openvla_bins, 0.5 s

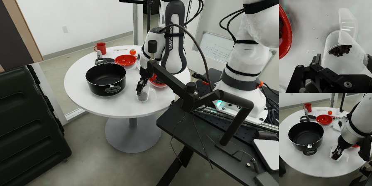R 12 -18 836, -19 69 70, -38 60 -70, 88. Camera 597, 0 -76 -65

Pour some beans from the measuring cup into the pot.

128 128 128 128 127 127 132
